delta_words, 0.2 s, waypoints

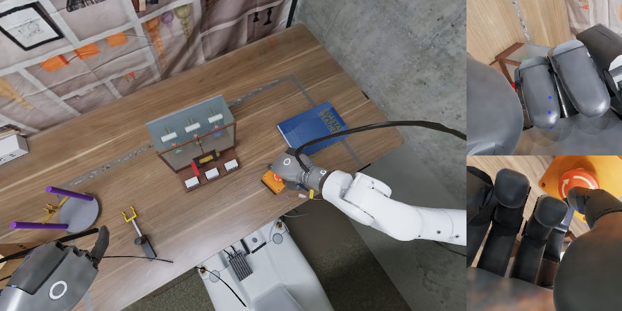R 154 674 166, 15 99 9, 52 0 -86, 0, tips -37 -155 231, -40 -161 231, -11 -127 172, 11 -127 167, 23 -134 139. L -300 442 -46, -66 67 33, 45 0 89, 94, tips -87 112 216, -90 228 214, -32 148 128, -13 151 125, 2 166 111. Camera 776, 0 94 33, 100 0 0

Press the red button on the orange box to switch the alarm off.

R right 0 tipaway 0t500500500i500500500 L right 1 down 1 tipaway 0
